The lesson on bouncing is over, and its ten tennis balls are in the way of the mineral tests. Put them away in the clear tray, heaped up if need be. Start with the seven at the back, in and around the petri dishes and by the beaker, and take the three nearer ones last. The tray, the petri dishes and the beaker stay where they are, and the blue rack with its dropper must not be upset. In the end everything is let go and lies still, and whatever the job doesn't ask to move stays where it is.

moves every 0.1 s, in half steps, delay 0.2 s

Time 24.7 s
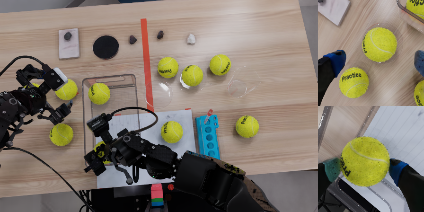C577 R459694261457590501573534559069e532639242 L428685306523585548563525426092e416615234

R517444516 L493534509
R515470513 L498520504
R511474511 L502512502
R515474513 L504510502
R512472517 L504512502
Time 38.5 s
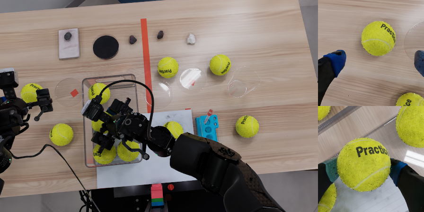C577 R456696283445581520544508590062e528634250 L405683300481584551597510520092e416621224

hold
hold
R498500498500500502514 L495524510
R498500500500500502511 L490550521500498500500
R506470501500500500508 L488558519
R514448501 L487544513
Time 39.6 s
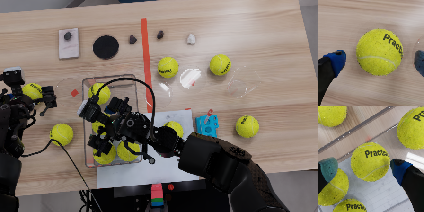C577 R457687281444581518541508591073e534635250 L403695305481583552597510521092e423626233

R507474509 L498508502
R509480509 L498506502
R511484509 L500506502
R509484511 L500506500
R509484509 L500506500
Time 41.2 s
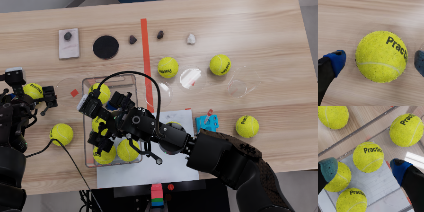C577 R459678282444581519542508590073e538634252 L402698306480583552597510521092e426626236

R524492518502506496519 L500500500502500500460
R549486537505512492519 L500500500502500500460
R551482541505512492511 L500500498500500500470
R549484537505510492500 L498500498500500500487
R553488539507508493500 L500500500500500500487
R562490544507508491500 L500500500500498500487
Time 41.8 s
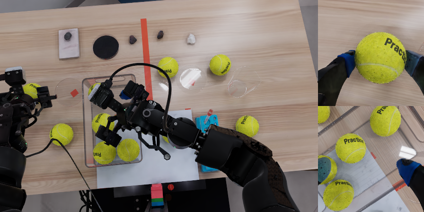C577 R468676288450583524549504587091e543633253 L402697306480583553597510521062e426626236

R562494542505508488500 L511480493500508498490
R559494539505506488500 L523458486502516498490
R559498535505506488500 L527446488504520500490
R559500535505506490500 L545446494506522499490
R557502533503506490500 L558448497506524499490
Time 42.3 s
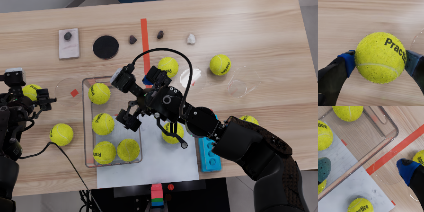C577 R483675298460586532556495583091e550630255 L404693304484583553599510514062e422625231

R557504533503506488500 L561448495506524499490
R536504521503504492500 L540464500504516498490
R540506520501504492500 L540470500504516498490
R548508524501506490500 L552466499504520500490
R563510534501510488500 L566458500506524501490
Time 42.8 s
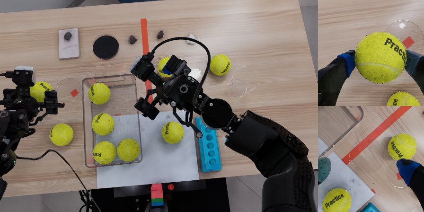C577 R495675305468588536559489580091e555628256 L416682303495581558599509496062e416620223

R540508522501504492500 L546472502504516500490
R538506520503504492500e507502495 L546482498502516500490
R544508522503506492500e507502493 L558480497502520502490
R558516523501510490500 L576474501504524500490
R541516512499506492500 L550484503504514500490e506510501
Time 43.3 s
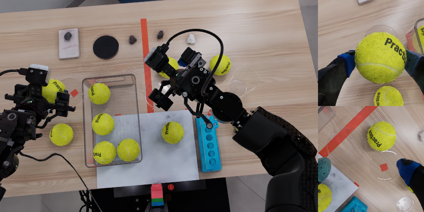C577 R506676312477589539563483576091e558626256 L429675302504580560598510481062e414619222

R539512514499506494500 L550488505504514500490e512516503
R545510518501506494500 L564494502502520500490
R558512523503510490500 L582496499502524498490
R537508515503506494500 L554498501502516500490
R533506513503504494500 L550506505504516500490
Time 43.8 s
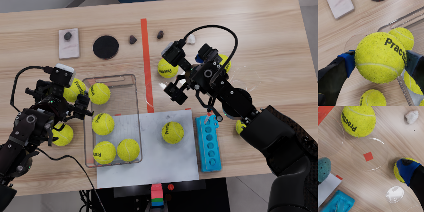C577 R518679316486591540567479571091e560625256 L444673302512579560593512466062e416621223

R543506516503504494500 L558518505504520502490
R556510519503504492500 L576528501502526500490
R537508513503502494500 L546516502502516500490
R533506511505500494500 L535526507502514500490
R535506509505498494500 L541540510504518500490
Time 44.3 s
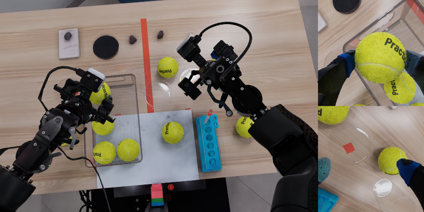C577 R529681320493591542569474567091e563624255 L459677301522578558586513450062e421626227

R547508508503498490500 L552550505502522500490
R534508505503498494500 L532536503500516500490
R522506504502498496500 L517530510502510500490
R518506502502496496500 L513528513504510500490
R518506500502496496500 L515530509500510500490
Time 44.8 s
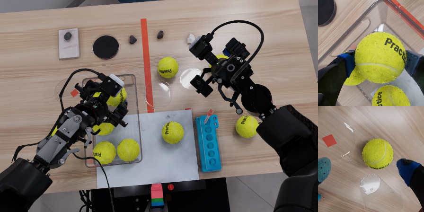C577 R537682322497589545568469566091e565623254 L468686302530577556578514438062e426629230

R514508499 L509524509500508502490
R510508497 L509518509502506500490
R508508497498496496500 L509514507
R508508497 L507512507502504500490
R506508497 L507510509502506500490
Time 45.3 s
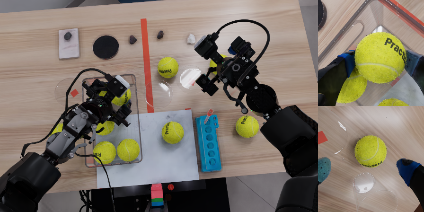C577 R541682323498588547567467566091e567622254 L471692304534577555573515433062e430631233

R508506499500498498500 L505510507
R508506499 L505510507502504500490
R504506498 L506506505
R500504496 L504500504
R500504498 L502496504
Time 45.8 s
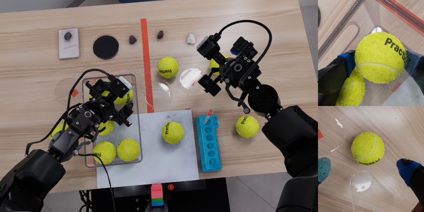C577 R543682323499589546567466566091e567622254 L472695305536576554571515431062e432632235

R500504498 L502496504
R498504498 L502498504
R498504498 L502498504
L502498502
hold
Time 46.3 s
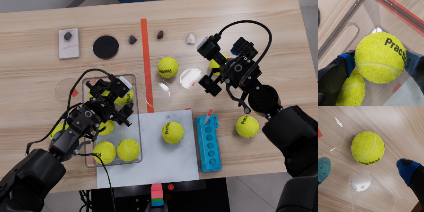C577 R543683323499589546566466567091e567622254 L472695305536576554571516431062e432632235

hold
R503526508502498498500 L500500500500500500514
R508552519 L500500500500500500512
R509558517 L495474488500500500509
R507542515 L488452477
R507530515 L486448475
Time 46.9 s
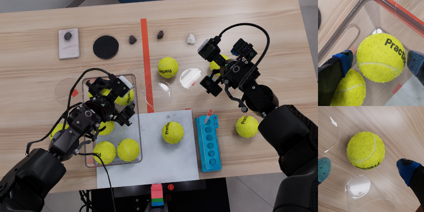C577 R545689325499588547565464567091e564623255 L472694305536576554570516431073e432632235

R503516508 L493472483
R501508506 L497478486
R499506506 L493478485
R497508506 L491474487
R496506504 L493480487
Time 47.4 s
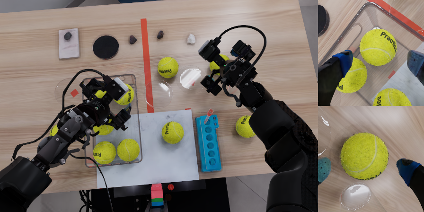C577 R546695328500588547565464567091e559624258 L471685301537576554570516430073e425629231

R498502504 L493484489
R498502504 L493488489
R497502506 L493488491
R496504504 L495488491
R496502504 L495488491
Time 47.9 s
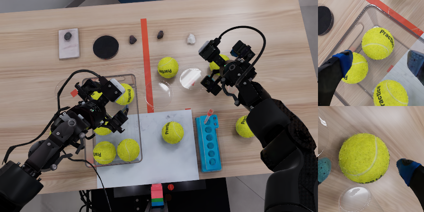C577 R546697328500588547565464567091e557624259 L469680299537576554570516430073e422626228

R496502504 L495492493
R496500504 L494498495
R496498504 L496502498
R496498502 L496502498
R496498502 L496502498
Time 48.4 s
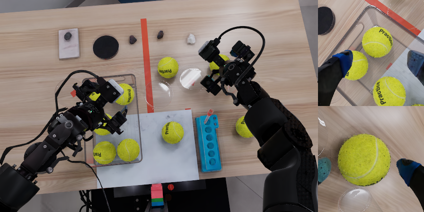C577 R547698328500588547565464567091e555624259 L469678298537575554570516430073e421625228

L496502498
hold
hold
hold
hold
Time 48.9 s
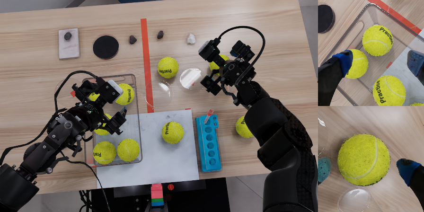C577 R547697328500588547565464567091e555624259 L469679298536576554570516431073e420625227

R500500500500500500460 L479492488496492498519
R500500500500500500460 L458482476492486495519
R500500500500500500470 L446484471490482497511
R500500500500500500486 L451486469490482495500
R475486492498496502486 L453492468490484495500
R449472481496492502486 L452496472490484495500
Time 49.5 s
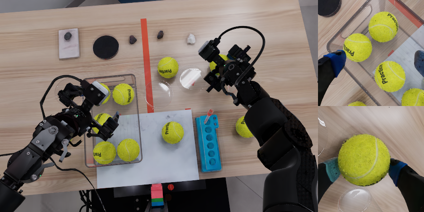C577 R546697328500588547565464567062e556624259 L460676293533578553578510438092e416621223

R451474486498492504490 L470498481494490495500
R459472484498492502490 L473500484496492498500
R462468478496490498490 L472502481494490495500
R446462477498486500490 L464504481494488497500
R438462476498486500490 L466502481494488497500
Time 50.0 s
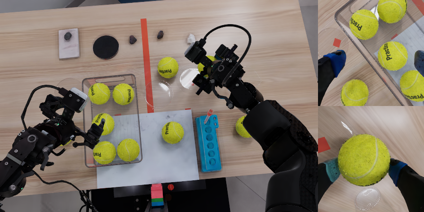C577 R535692325497590544560467573062e558624258 L451675287530580551584502447092e411615217

R444464475496486498490 L466502479494490497500
R444466475496486500490 L468502481494490497500
R440468472498486500490 L470506481494490497500
R436466474498484500490 L473508484496490498500
R432468472498484502490 L473508484496490500500
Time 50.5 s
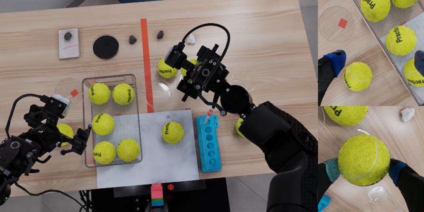C577 R522683318494591540550468581062e559624258 L442676282527582550589497455092e409609213

R434470472498486504490 L473508486494490499500
R437474468496486502490 L473508486494490499500
R435476468496486502490e470512501 L475506488496492500500
R435478468496488504490e468512501 L475508488496492498500
R433482466495488506490 L477508488496492498500
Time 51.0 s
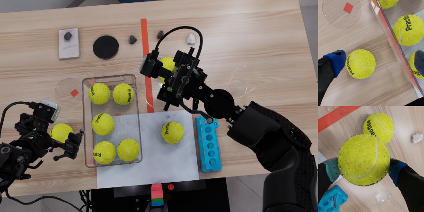C577 R506677311489593536539471587062e554625259 L437678278524584548593494463092e407606212

R437486464494488503490 L477510486496492500500
R438494458494488503490 L481510488496494500500
R438498456496488504490 L481510488496494498500
R440500456496488502490 L481510490498494498500
R444512453494488501490 L481510488498494500500
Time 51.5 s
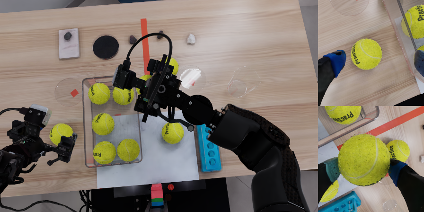C577 R490673302482593531530475592062e546627260 L432680275523585547595491470092e407604211

R448524453494488501490 L483510488496494500500
R456530454494488499490 L485508491496494498500
R466542457496486498490 L487508491
R477552462498486498490 L489508493498496500500e503506492
R489556463496490496490 L491506493e503506492
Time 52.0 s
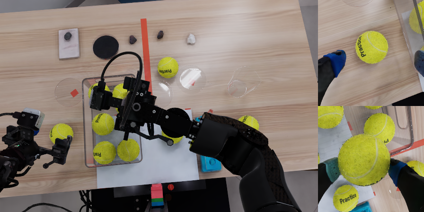C577 R477677291478594525519479596062e538629258 L428681273522586546596489475092e407603210

R494534477496494498490 L496504496
R497528490498494498490 L498504496
R502532496500494498490 L498502500
R505534494498494498490e492514479 L498502500
R503528492498494498490e492516479 L498502500
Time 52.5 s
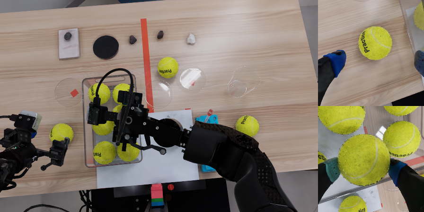C577 R474686286478595523512479597062e536631256 L426682272521587545597489477092e407603209

R499522492 L498502500500498500500
R500516498498498500490
R502518496
R500516496498498500490 L500502498
R501518494498496500490
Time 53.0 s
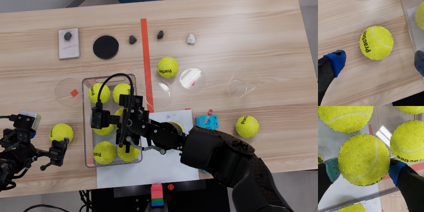C577 R475692285478595521507480598062e534633253 L426682272520587546597489477092e407603209

R500514496
R502508496e497508488
R500504496e497508488
R498502496
hold
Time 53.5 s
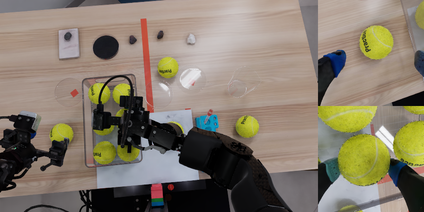C577 R475695285479595521505480598062e534634252 L426683271520587546597489477092e407603209

hold
hold
hold
hold
hold
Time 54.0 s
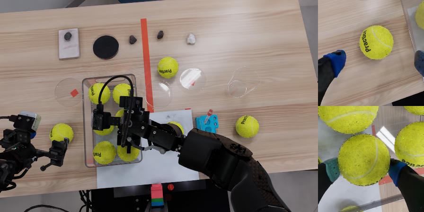C577 R475695285478595520505480598062e533634252 L426683271520587546597489477092e407603209

R500502498500500500514
R500500500500500500512
R500500500500500500509
hold
hold
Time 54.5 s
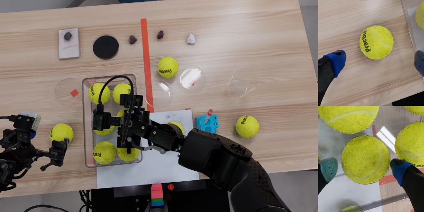C577 R475695285478595520505480598073e533634251 L426683271520587546597489477092e407603209

hold
R508468503504514504500
R516436505505530509500
R522424520507536515500
R533432533507536515500
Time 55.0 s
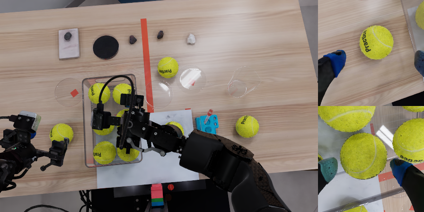C577 R475691285478595523512479597073e535634251 L426683271520587546597489477092e407603209

R542448542505536512500
R546460546503534512500
R535478533501524508500
R539488540501524508500
R542492548503528512500e527492509
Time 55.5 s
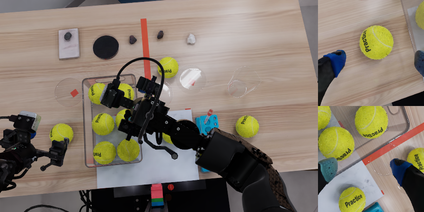C577 R483677294476591534541478588073e542635250 L426683271520587546597489477092e407603209

R540494544503524508500e525492508
R540502546505524507500
R541510554505530511500
R538512542503524508500
R541518538501522506500
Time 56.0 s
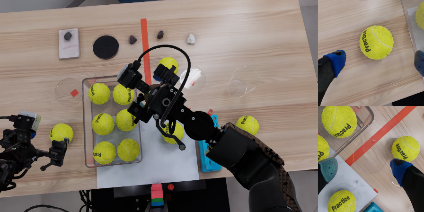C577 R491676304476588541560480577073e547634251 L426683271520587546597489477092e407603209

R535520539503524508500
R539522540503524506500
R526516522502516504500
R522512518500514504500
R520510520500514504500
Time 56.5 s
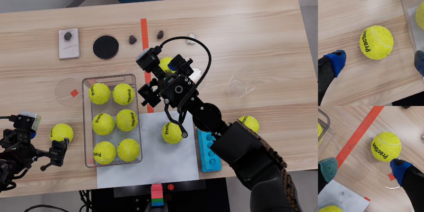C577 R499679314479585548575482564073e548634251 L426683271520587546597489477092e407603209

R520510520502512504500
R516506518502510504500
R513504515502510502500
R513504515502510502500
R509502517502508504500
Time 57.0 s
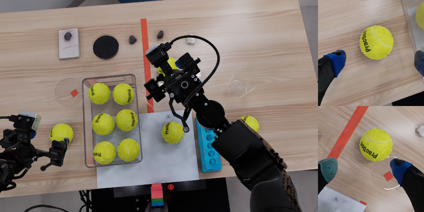C577 R504682317481584550581484557073e548634250 L426683271520587546597489477092e407603209

R511500517502508504500
R509500513502506502500
R503498508
R499496506
R497496506
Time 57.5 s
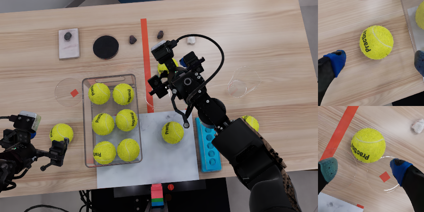C577 R506684320483584552584485553073e547634251 L426683271520587546597489477092e407603209

R499496506
R500496504
R500496504
hold
hold
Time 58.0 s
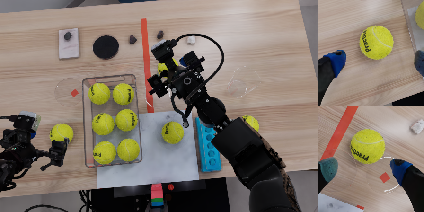C577 R506684320483584552584485552073e547634251 L426683271520587546597489477092e407603209

hold
hold
R499522510500500500518
R496540518500500502519
R499548516498500500511
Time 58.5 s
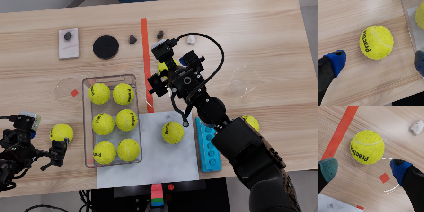C577 R506684321482583553584485552077e546634251 L426683271520587546597489477092e407603209

R501530506
R501524506
R499524508
R497524506
R500520504
